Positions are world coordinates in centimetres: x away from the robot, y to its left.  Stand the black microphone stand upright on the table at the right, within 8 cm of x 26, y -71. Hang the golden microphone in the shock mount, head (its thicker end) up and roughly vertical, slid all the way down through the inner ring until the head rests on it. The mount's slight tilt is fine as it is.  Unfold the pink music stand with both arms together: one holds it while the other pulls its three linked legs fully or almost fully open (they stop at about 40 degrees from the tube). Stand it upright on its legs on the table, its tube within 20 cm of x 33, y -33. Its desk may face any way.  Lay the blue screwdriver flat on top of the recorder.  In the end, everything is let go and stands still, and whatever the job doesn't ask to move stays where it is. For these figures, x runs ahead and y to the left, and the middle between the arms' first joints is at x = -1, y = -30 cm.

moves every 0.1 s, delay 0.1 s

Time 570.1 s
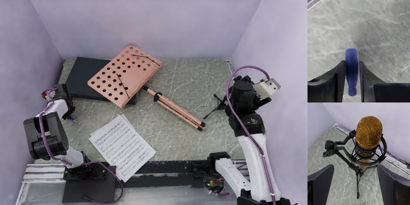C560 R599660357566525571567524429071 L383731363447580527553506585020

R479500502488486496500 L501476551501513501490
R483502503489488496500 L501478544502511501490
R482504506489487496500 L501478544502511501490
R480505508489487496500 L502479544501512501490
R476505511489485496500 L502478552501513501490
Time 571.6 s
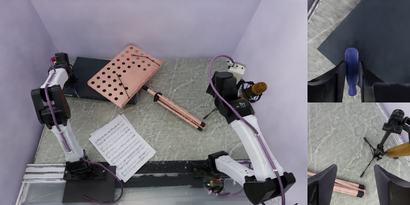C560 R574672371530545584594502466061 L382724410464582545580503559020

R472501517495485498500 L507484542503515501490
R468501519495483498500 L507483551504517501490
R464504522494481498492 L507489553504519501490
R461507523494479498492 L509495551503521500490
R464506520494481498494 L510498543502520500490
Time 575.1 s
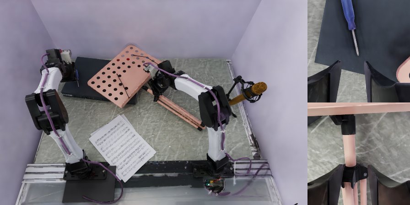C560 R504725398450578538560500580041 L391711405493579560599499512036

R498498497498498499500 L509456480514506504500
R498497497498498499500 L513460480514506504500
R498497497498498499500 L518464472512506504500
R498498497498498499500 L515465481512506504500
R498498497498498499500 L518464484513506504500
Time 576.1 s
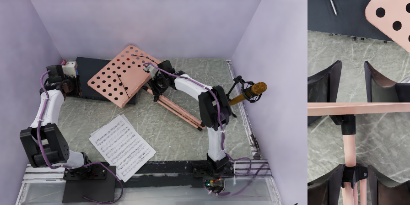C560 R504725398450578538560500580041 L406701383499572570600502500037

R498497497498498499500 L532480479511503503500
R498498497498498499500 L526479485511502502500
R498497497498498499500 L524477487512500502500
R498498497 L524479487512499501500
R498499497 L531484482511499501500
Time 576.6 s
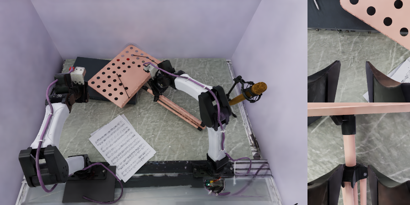C560 R504724398451579537560500580041 L418701373503568573600504492040

R498499497 L525482486511499501500
R497499497 L524481488512498500500
R497499498 L524484488512497500500
R497498498 L531487484511498499500
R498498498 L524485489511497499500
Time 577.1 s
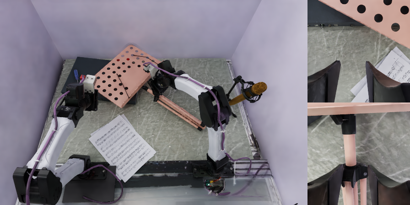C560 R504724398451579537560500580041 L432701364507564576599507485040

R498499497 L523483491512496498500
R498499497 L524486491512495498500
R498499497 L532488488513497497500
R498499497 L524485493512496496500
R498498497 L522483497513494495505
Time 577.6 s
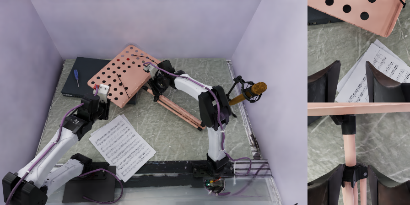C560 R504724398451579537560500580041 L446703356513560579597509477040

R498498498 L525483499514493494505
R498499498 L534486496515495494500
R498500498 L526485498513496494500
R498501498 L524484503514493493500
R498500499 L527483506514493492500
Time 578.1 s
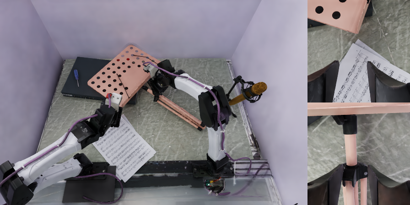C560 R504724398451579536559500580041 L457703352516553583596511475044

R499500499 L538485504515494491500
L534484504513495491500
L532484507514494490500
L534482509514493489500
L541479509516494488500
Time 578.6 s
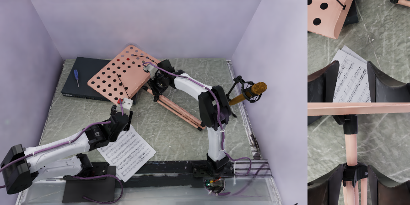C560 R504724398451579536559500581041 L470706351519545587595513473044

L537479508514495488500
L537476509514494487500
L539471510515494485500
L547472509515494486500
L541471509513495486500
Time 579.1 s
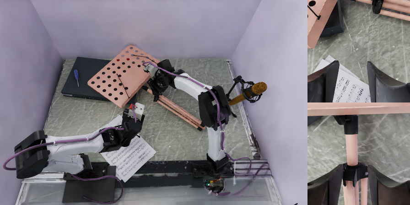C560 R504724398451579535559501581041 L484710351521537590595515472044

L543464510514494484500
L545461510515494483500
L550463509515495484500
L543467508513496487500
L537467507512495487500
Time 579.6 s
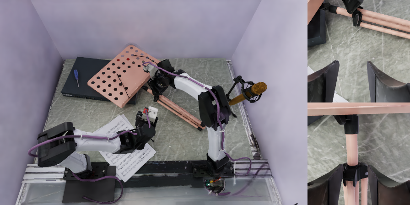C560 R504724398451579535559501581041 L500709352524527593595512472044

L532465507511495487500
L531466506510495487500
L527470505509496489500
L522471504508495490500
L519472503507496490500
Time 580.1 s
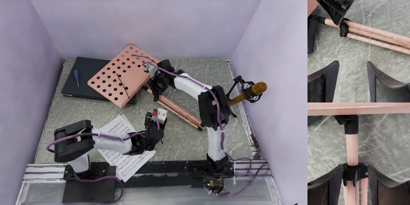C560 R504724398451579535559501581041 L509708353524519595596510474044

L517473503506496490500
L516474503505496491500
L516475503505496491500
L516476502505496492500
L514477502505497492500
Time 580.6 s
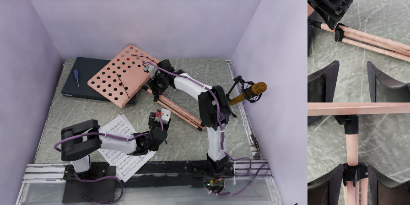C560 R504724398451579535559501581041 L513706353524515596596508475044

L510477502504497492500
L508477502504497492500
L507476502503497492500
L507477502503497493500
L506478502503497493500
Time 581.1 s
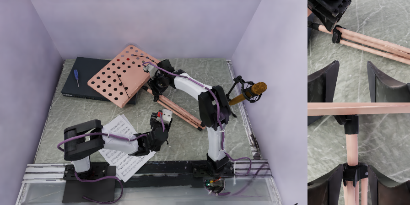C560 R504724398451579535559501581041 L514706353524514596596508475044

L506478502503497493500
L506478502503497493500
L506478502503497493500
L506479502503497493500
L506481501502497494500
L504485500502498495500
L504486500502498496500
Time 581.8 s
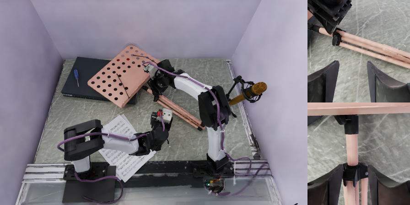C560 R504724398451579535559501581041 L515704354523512596597506476044

L504487500502498496500
L504487500501498496500
L504487500501498496500
L504488501501498496500
L503489500501498496500
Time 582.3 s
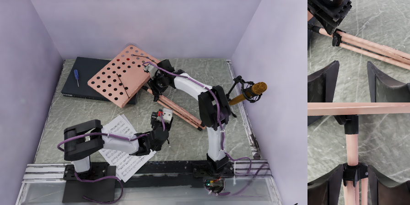C560 R504724398451579535559501581041 L515703354523512597597506476044

L503489500501499497500
L503489500501499497500
L503489500501499497500
L503489500501499496500
L503489500501499496500
L503489500501499497500
L503489500501499497500
L503489500501499497500
L503490500501499497500
L503490500501499497500
L502491500501499497500
L501493500
L501493500
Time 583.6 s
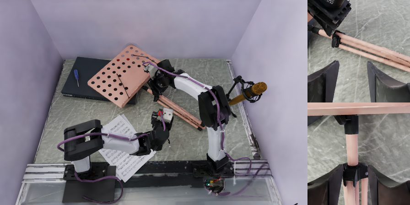C560 R504724398451579535559501581041 L516702354523511597597505477044

L501493500
R492510503500499500500 L501493500
R484520505500498501500 L501493500
R478530509 L501493500
R477533511500498501500 L502494500
R483522510 L501494501
R488510511 L501496501
R490503511503501502500 L500497500
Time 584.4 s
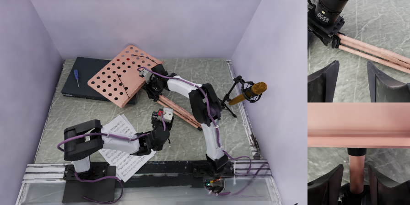C560 R498736399451581531556502583041 L516702354522510597597504477044

R492498510503501502500 L500497500
R494500507 L500497501
R498502503501501501460 L500497500
R500501502501501501460 L500497500
R500500502501501501473 L500497500
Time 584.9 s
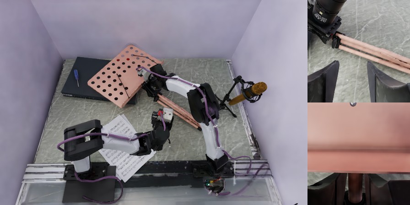C560 R496736401450580534556500583018 L516702354522510597597504477044

R499501501500501501482 L500497500
R499501501500501501482 L500497500
R499501501500501501482 L500497500
L500497500
L500498500
R497492503501501502490 L500498500
R496484505503501503490 L500498500
R494476507504501504490
R493469509505500505490
R493469508505500504490
R493469508505500504490
R493470508505500505490
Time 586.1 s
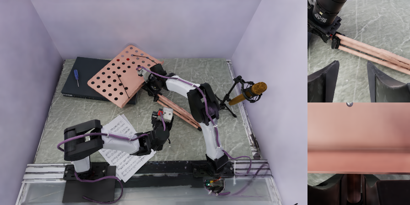C560 R496736401450580533556501583018 L516701354522510597597503477044

R493470509505500505490
R492470509505500505490
R492469509506500505490
R492469509506500505490
R493469509506500505490
R492470509506500505490
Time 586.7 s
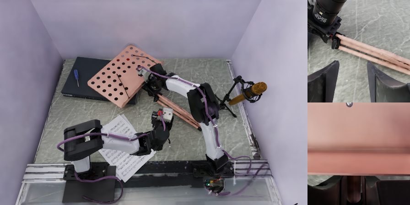C560 R496736401450580533556501583018 L516701354522510597597503477044

R492469509506500505490
R492469509506500505490
R492470509506500505490
R492470509506500505490
R492469509506500505490
R492470509506500505490
R493470509506500505490
R492469509506500505490
R492469509506500505490
R492469509506500505490
R493470509506500505490
R492470509506500505490
R492470509506500505490
R493470510506500505490
R492470509506500505490
R492470510506500505490
R492470510506500505490
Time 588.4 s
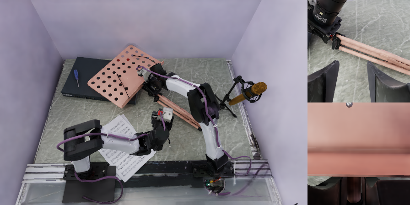C560 R496736401450581532556501583018 L516701354522510597597503477044

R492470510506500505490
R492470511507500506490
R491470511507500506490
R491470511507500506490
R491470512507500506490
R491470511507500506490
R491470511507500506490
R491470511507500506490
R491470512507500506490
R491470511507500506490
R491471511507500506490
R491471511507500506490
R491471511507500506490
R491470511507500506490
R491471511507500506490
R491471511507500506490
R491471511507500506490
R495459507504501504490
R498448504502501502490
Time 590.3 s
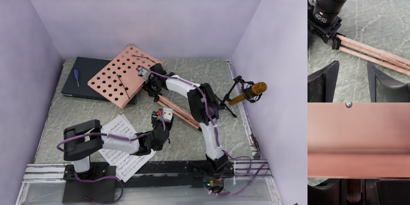C560 R497736400451581531556502583018 L516701354522510597597503477044

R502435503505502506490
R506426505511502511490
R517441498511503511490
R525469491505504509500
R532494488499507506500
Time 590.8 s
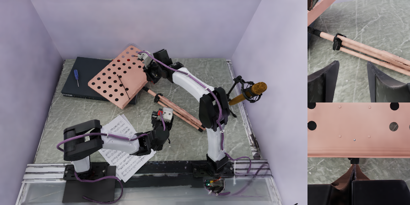C560 R493698404437561547557496582000 L516701354522510597597503477044

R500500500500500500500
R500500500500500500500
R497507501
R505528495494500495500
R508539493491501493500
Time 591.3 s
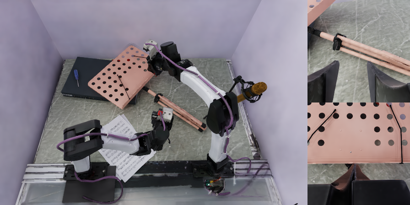C560 R493685406432551553558494581000 L516701354522510597597503477044

R508539493491501493500
R506529496494501495500
R503510499498500498500
R500500500500500500500
R501502500
R503508499
R504518497496501497500
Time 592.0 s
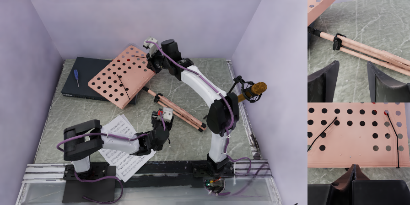C560 R492679406429545555558492581000 L516701354522510597597503477044

R505526497494501495500
R505529497493501495500
R505529497493501495500
R505529497493501495500
R505529497493501494500
R506529497493501494500
R506529497493501494500
R506531497493501494500
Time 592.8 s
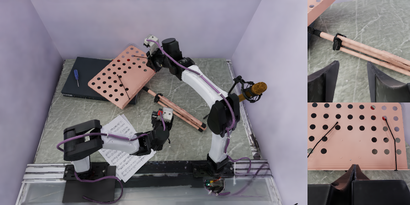C560 R492677407429544555558492581000 L516701354522510597597503477044

R506532497493501494500
R506532497493501494500
R506532497493501494500
R506532497493501494500
R506532497493501494500
R506532497493501494500
R506531497493501494500
R505530497493501494500
R504524498495501495500
R503519500496501496500
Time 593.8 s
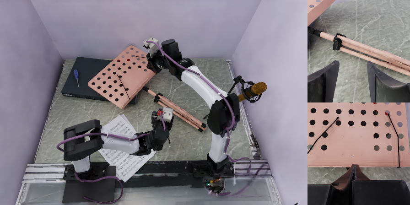C560 R492680405430547553557493582000 L516701354522510597597503477044

R503518501497501497500
R503518501497501497500
R502517501497501497500
R502516501497501497500
R502515501498501497500
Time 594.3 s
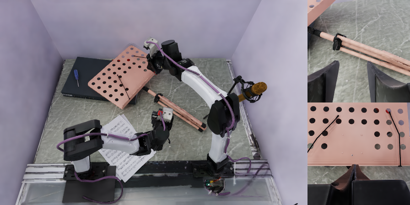C560 R493681405430548553557494582000 L516701354522510597597503477044

R502515501498501497500
R506529497494501494540
R511543493491501491540
R511544493491501491533
R514551490490500489500
R516553490490500488500
R514548491491500489500
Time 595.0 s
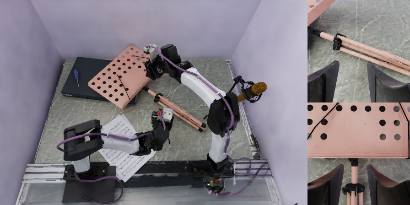C560 R495691402433556549557496582039 L516701354522510597597503477044

R516551489490500489500
R517554489490500488500
R516550491491500489500
R518552490491500489500
R517550491491500489500
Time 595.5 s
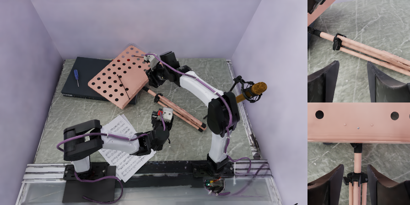C560 R498703397437565543555499583039 L516701354522510597597503477044

R517550491491501489500
R515541495493501491500
R513539497493501492500
R510537498494501492500
R509536499494501492500
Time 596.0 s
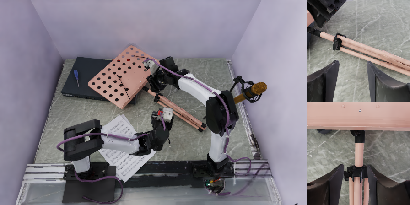C560 R501712395442571539555500583039 L516701354522510597597503477044

R509536498494501492500
R509533498494500493500
R508531497494500493500
R508530496494500493500
R508530496494500493500
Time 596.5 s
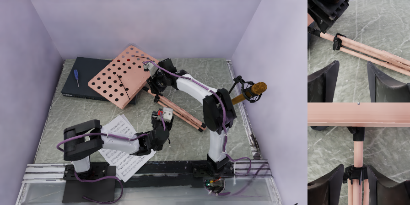C560 R502717395444574537556501583039 L516701354522510597597503477044

R507527497495500494500
R507523497496500494500
R507521497496500495500
R506519497497500495500
R506519497497500495500
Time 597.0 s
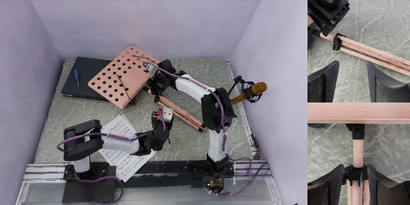C560 R502719395446576536556501583039 L516701354522510597597503477044

R506519497497500495500
R506519497497500495500
R506519497496500495500
R506519497496500495500
R506518497496500496500
R506518497497500496500
R505517497497499496500
R505518497497499496500
R505518497497499496500
R505517497497500496500
R505517497497500496500
R505518497497500496500
R505518497497500496500
R505517497497500496500
R506517497497500496500
R506517497497500496500
R505518497497500496500
R505518497497500496500
R505518497497500496500
R505517497497500496500
R506517497497500496500
R505517497497500496500
R505515497497500496500
R505515497497500496500
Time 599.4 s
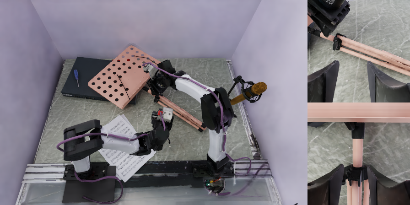C560 R502721395446576536556500583039 L516701354522510597597503477044

R505515497497500497500
R505514497497499497500
R504514497497499497500
R503523499496500496500
R501532502496500495500
R498538505496500495500
R494538508497500495500
R490532512499501497500
R486526515
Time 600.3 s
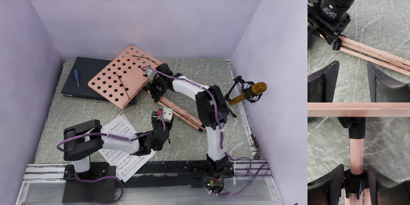C560 R502732396449580532556503583039 L516701354522510597597503477044

R487522513
R489518512
R493511509
R495505507
R496505505500501500460
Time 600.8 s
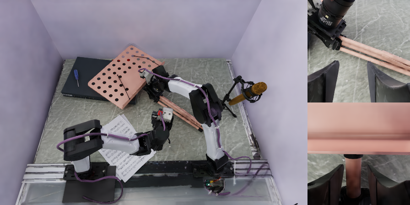C560 R499737399450581532556501583039 L516701354522510597597503477044

R496505504500501500460
R496505504500501500474
R498507502499500499482
R498507503499500499482
R498507503499500499482
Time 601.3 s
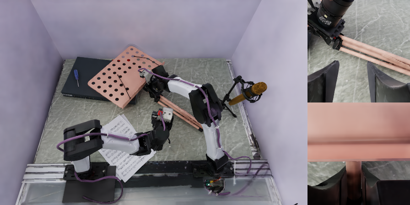C560 R498736399450580533557501582018 L516701354522510597597503477044

R498507503
R498506503
R497499505501500500490
R495490507502500501490
R494483509504500502490
R492475511505500503490
R492476511505500503490
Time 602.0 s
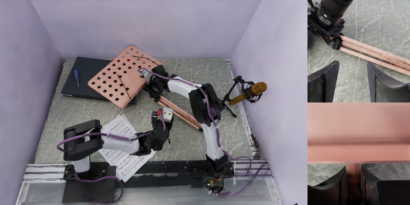C560 R499736399451581533557501582018 L516701354522510597597503477044

R492476510505500503490
R492476511505499503490
R492476511505499503490
R492476511506499504490
R492476511506499504490
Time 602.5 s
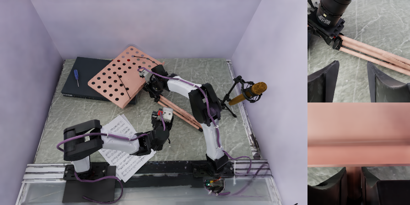C560 R499736399451582532557502582018 L516701354522510597597503477044

R492476511506499504490
R492476511506499504490
R492476511506500504490
R492476511506500504490
R492476511506499504490
R492476511506499504490
R492476511506499504490
R492476511506500504490
R492476511506499504490
R492477511506499504490
R492477511506499504490
R492477511506500504490
R492477511506500504490
R492477511506499504490
R492477511506499504490
R492477511506499504490
R492477511506500504490
R492477511506500504490
R491477511506500504490
R491477511507500505490
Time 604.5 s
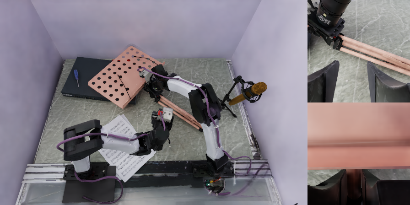C560 R499736399452582531557502582018 L516701354522510597597503477044

R491477512507499505490
R492469511506500505490
R492460509505500504490
R493452508505500504490
R492445509505500505490
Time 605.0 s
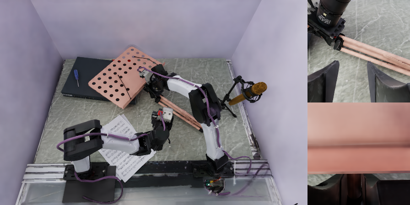C560 R500736397455585528557503582018 L516701354522510597597503477044

R493432512511501511490
R495420514516502516490
R493423517517501517490
R491424516517501517490
R488426521518501517490
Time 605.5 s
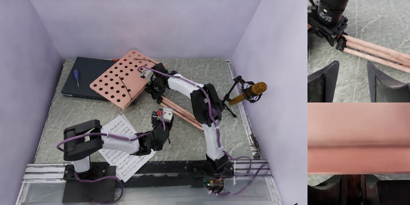C560 R503733394457587525558505582018 L516701354522510597597503477044

R486430522518500517490
R485433521517500517490
R489418521521502521490
R489418521521502521490
R488419521520501521490
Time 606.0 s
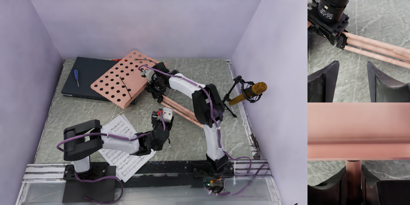C560 R504732393457586526559505581018 L516701354522510597597503477044

R484420525521501520490
R481425525520500519490
R480429524520499519490
R480430523519499519490
R480430523519499519490
R480430523519499519490
R480430523519499518490
R480430523519499518490
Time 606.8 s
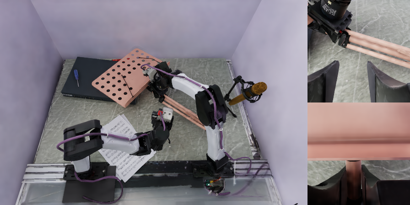C560 R505729393456585528560505580018 L516701354522510597597503477044

R481431523519499518490
R482433524519499517490
R487420523522501521490
R487421523522501520490
R487422523522501520490
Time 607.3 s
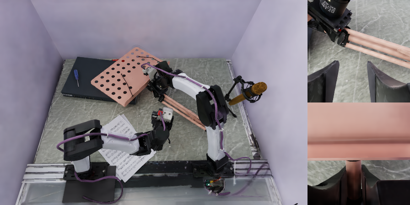C560 R505726393454584529560506579018 L516701354522510597597503477044

R485426525521500518490
R487417523523501521490
R488424520522500519490
R488427519521500519490
R486429521521500517490
